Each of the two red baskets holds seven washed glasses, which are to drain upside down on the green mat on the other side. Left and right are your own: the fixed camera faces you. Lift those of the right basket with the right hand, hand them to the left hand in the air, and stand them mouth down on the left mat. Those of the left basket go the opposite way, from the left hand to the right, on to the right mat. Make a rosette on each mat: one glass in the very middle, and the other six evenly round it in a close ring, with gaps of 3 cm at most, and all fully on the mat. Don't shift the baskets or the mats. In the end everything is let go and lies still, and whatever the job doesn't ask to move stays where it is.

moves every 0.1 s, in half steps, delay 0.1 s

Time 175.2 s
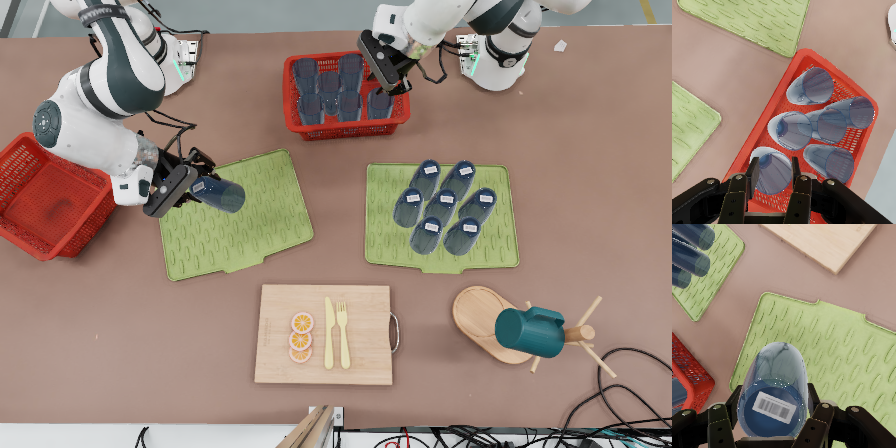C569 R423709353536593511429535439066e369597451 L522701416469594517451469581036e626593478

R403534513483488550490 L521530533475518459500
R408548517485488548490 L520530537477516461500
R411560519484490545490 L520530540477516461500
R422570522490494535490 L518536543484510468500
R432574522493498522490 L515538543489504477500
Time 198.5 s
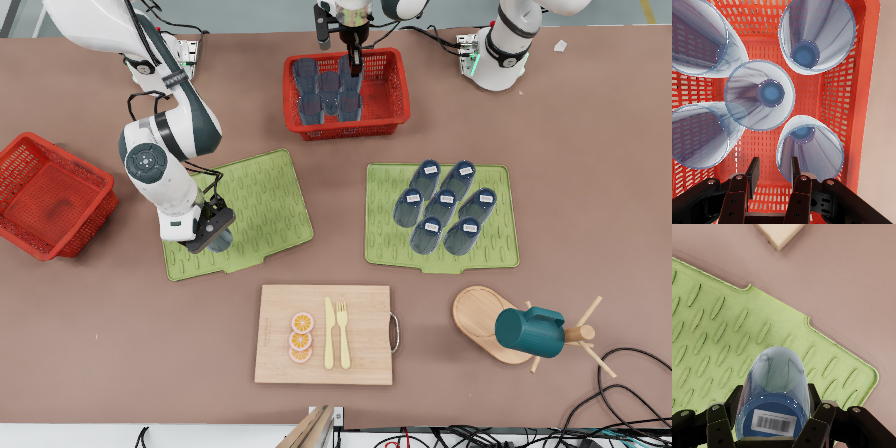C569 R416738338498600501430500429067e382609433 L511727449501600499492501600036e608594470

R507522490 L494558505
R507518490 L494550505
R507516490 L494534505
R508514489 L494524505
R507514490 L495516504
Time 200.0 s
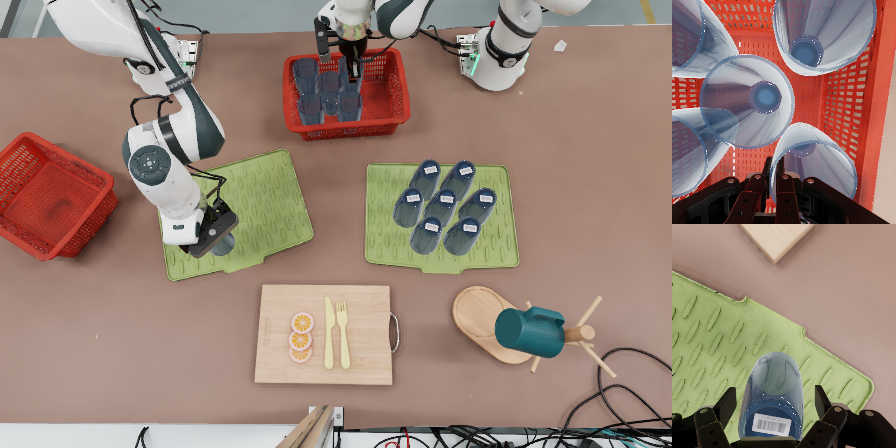C569 R418738334499600498430498429080e382610432 L510737450500600500491500600008e602596464

R495400524 L501472498
R502396528 L501444498
R508396533 L503416500
R516412536506502495510 L504390498
R517430537507504490510 L506372499
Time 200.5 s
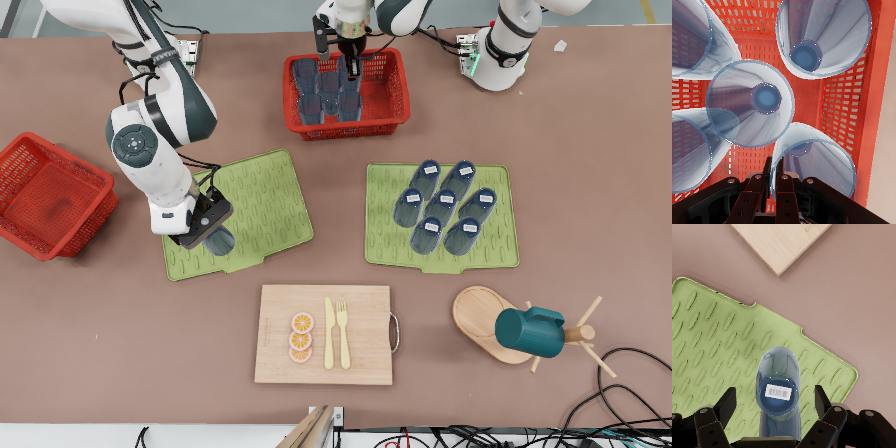C569 R419722335499600498429498429080e380606437 L509733450500600501489499599008e603595465

R517446535509504487510 L509372502
R520458537511506481500 L511372505
R523464537514508478500 L510374510
R523464537513508475500 L509378512
R524464535516506472500 L508376506504506501493
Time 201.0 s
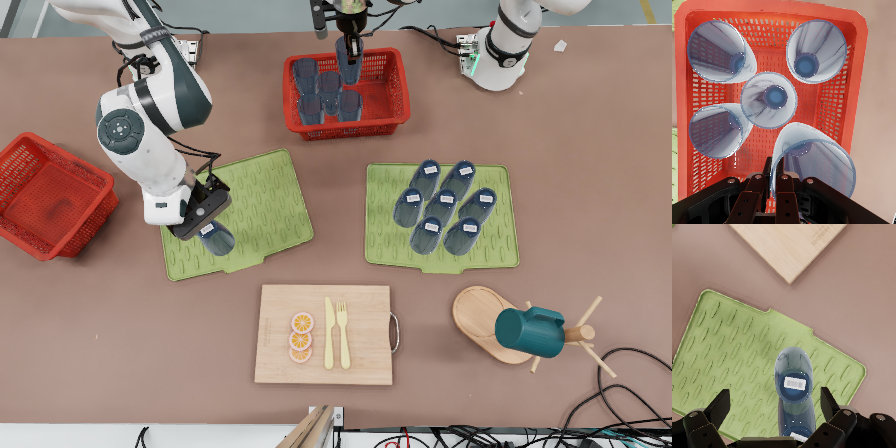C569 R423715337505600501426505433090e378604441 L509715448501600498488502599008e613594475

R526462536515506469500 L507376500504506501493
R522464534513504472500 L506392499506506502493
R526464536512504469500 L505408484510502507493
R532462541514504468500 L506422468515498511493
R537462544514506463500 L508440456523492519493
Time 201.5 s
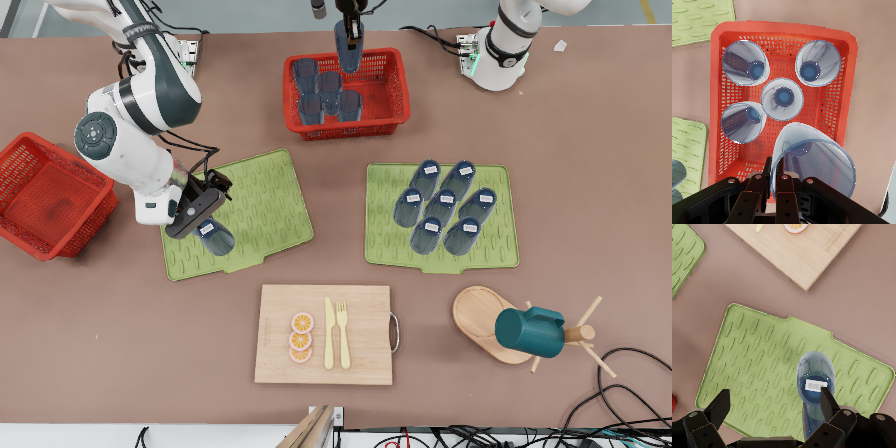C569 R428711340520598506423520439090e376603441 L509699444500600498487502599008e618594480

R537464547516508462500 L505454452530486527493
R537464547516508462500 L506464455532482534493
R535466550516508462500 L504472458532478538493
R537468552513508462500 L504478461530476540493
R535466553513508462500 L504478464530476540493
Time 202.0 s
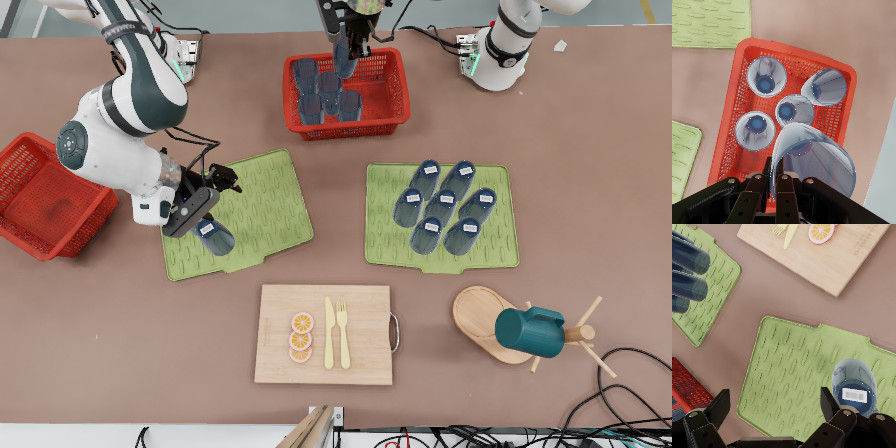C569 R437708343540591512425540448090e375603441 L509696433484598514474482595007e621593478

R535466553513508462500 L504476464529476541493
R535464553513508462500 L503474462529478541493
R535464550511510461500 L500472463529476541493
R535462550511510461500 L497472463529476541493
R533462549511510461500 L494472461528476543493
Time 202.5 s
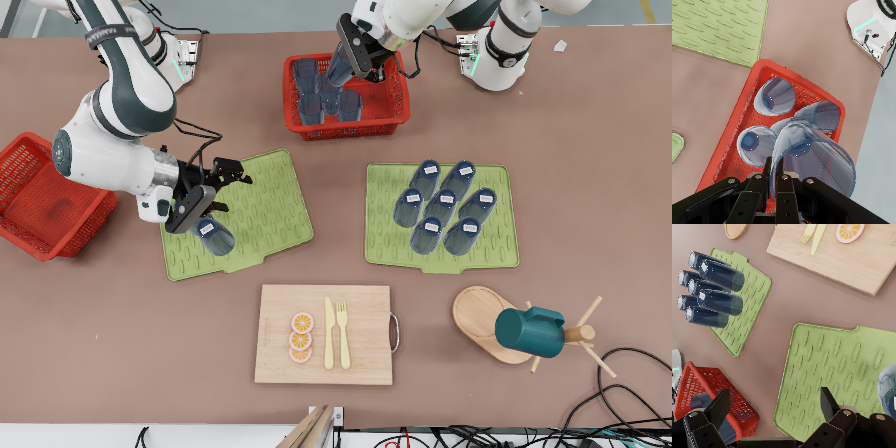C569 R445705347558580515431559458090e374602442 L510697422459587527463457582007e622593475

R533462549511510461500 L491474458528476543493
R533460549510510460500 L488476456528476543493
R533460546510510460500 L485478452528476543493
R533460546510512460500 L481480451528476543493
R531460545508512462500 L481478451530476544493
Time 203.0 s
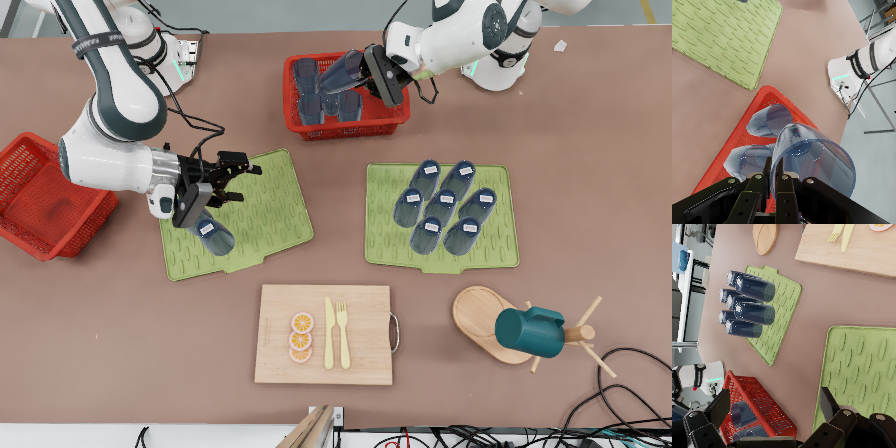C569 R453702352575564516442575469090e373602442 L511697413436570531460435564007e623593471

R531460545508512462500 L481474451530476544493
R530458544508514462500 L479472450530476544493
R531456542508514462500 L479470447528476546493
R529456541508514462500 L480468446527476547493
R528456540506514462500 L480468443527474547493
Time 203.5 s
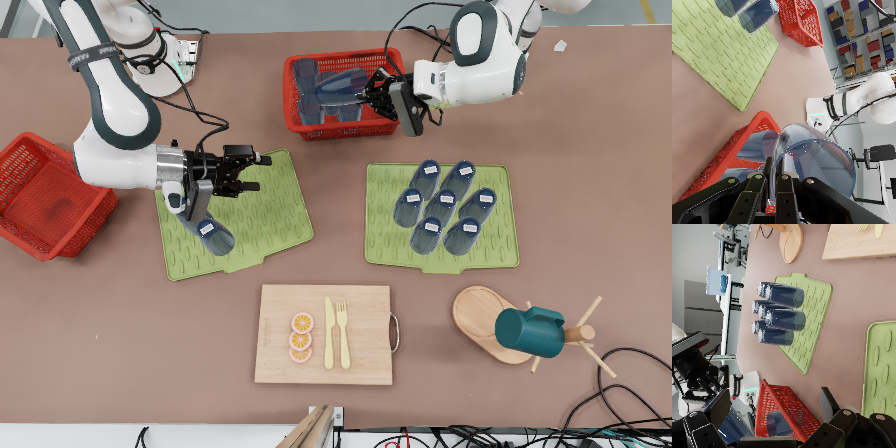C569 R461699357587546514457588481090e373602442 L511698403418549528464416542007e619593462

R527458537506516462500 L481468441526474549493
R526458536506516462500 L481466439525472548493
R526458536507516463500 L483466435523472547493
R525460533507516463500 L484466434523470547493
R526460532507518463500 L485464432523470547493
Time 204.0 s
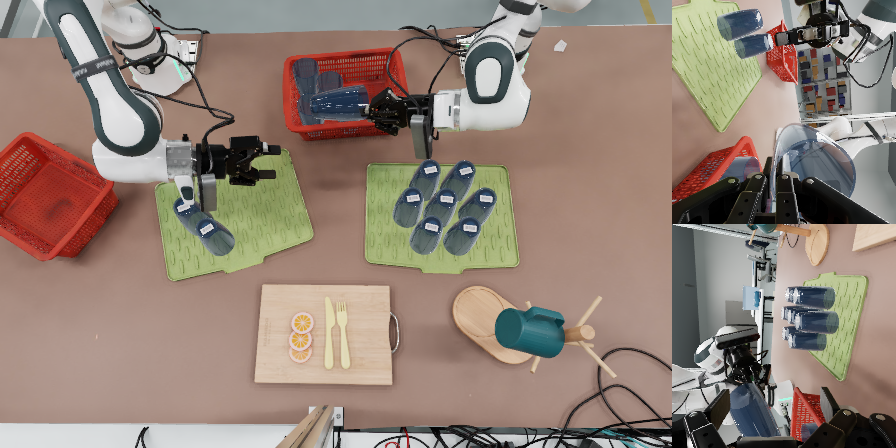C569 R469695362596526510474596492090e373602443 L510699393405525519478404517007e614595452

R528462530506518462500 L488466425520470547493
R527464527506518465500 L490468419518470543493
R516472519502514474500 L490468433508478533493
R512478514500512480500 L490466433499484524493
R508478509497510483500 L487460436493490520493
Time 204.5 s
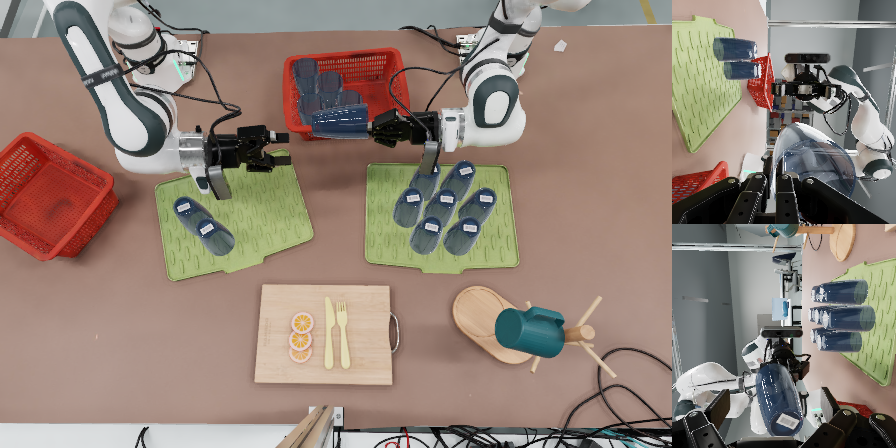C569 R476691367600509504491600501090e374602443 L509700383400505505495400497007e609599442

R507478508496510485500 L487456436491492518493
R507482508497510488500 L489456440493494517493
R504484505495508489500 L488460449494494515493
R504486505494508491500 L489462455492496514493
R502486504494508491500 L488460459493496512493
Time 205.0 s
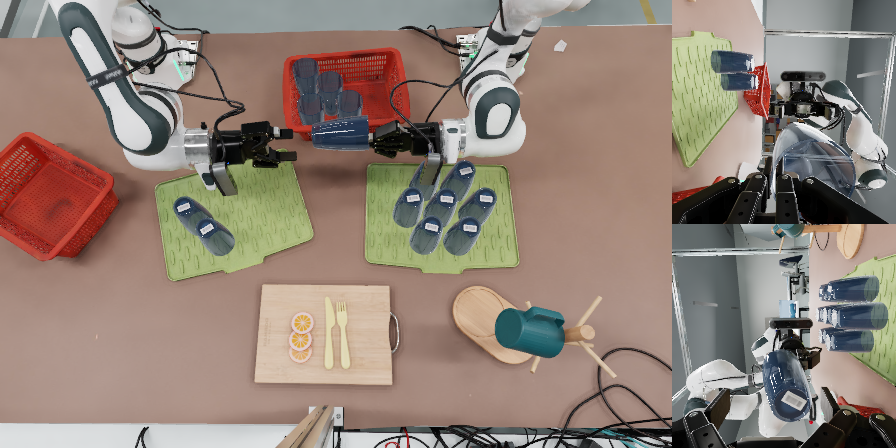C569 R479690368600504502496600503090e374602443 L509700376400502503498400497007e607601438

R502486504494508491500 L490460460493496512493
R502486507496508492500 L490460460495498514493
R502486507495506494500 L491460461495498514493
R501488506495506494500 L491460468495498514493
R498488503495506494500 L491460476495498511493
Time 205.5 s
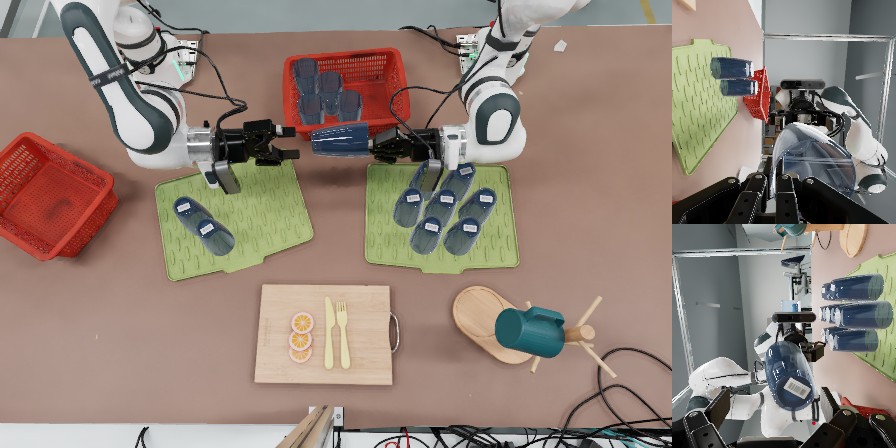C569 R480689369600503502497600503090e375602443 L509701372400502502498400498007e606602436

R496488502495508494500 L491460481495498511493
R496488502495508494500 L490458483495498511493
R496488502495508494500 L490458483495498511493
R495490504494506495500 L490458483495498511493
R494492505495504496500 L492462484495498511493
